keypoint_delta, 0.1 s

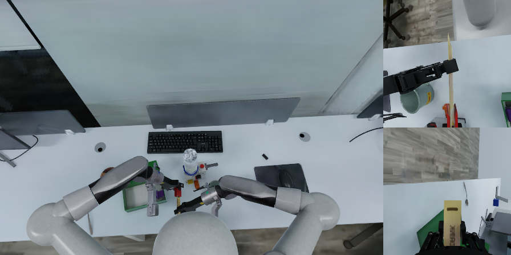R -79 1091 190, -82 49 -30, -51 -86 -1, 26. L -94 1087 296, 50 86 -7, -86 50 -4, 16. Camera 1252, -2 87 50, 100 2 0

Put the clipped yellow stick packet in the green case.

R501499508485478502511522502 L501500499514492500486508499
